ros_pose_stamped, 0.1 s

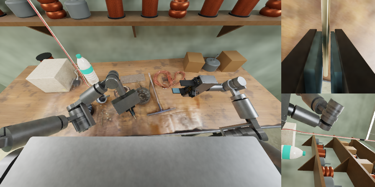R 367 -188 274, -12 98 16, -16 -18 97, 68. L 317 59 67, -30 -27 -92, 56 -83 6, 4. Base. Head 0 54. Camera 77 1 633, 58 1 -82, 0 -100 -1
right_pose: {position: {x: 0.3674, y: -0.1876, z: 0.2744}, orientation: {x: -0.096, y: 0.641, z: 0.761, w: 0.021}}
right_gripper: {position: 0.0675}
left_pose: {position: {x: 0.3168, y: 0.0593, z: 0.0666}, orientation: {x: 0.937, y: 0.282, z: -0.186, w: 0.089}}
left_gripper: {position: 0.0043}
base: {forward: 0.0000, left: 0.0000, turn_left: 0.000}
head: {pan: 0.000, tilt: 0.949}

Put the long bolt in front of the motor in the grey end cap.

right_pose: {position: {x: 0.3674, y: -0.1876, z: 0.2744}, orientation: {x: -0.095, y: 0.641, z: 0.762, w: 0.021}}
left_pose: {position: {x: 0.3366, y: 0.0463, z: 0.0948}, orientation: {x: 0.921, y: 0.331, z: -0.162, w: 0.128}}
left_gripper: {position: 0.0000}
head: {pan: 0.000, tilt: 0.948}
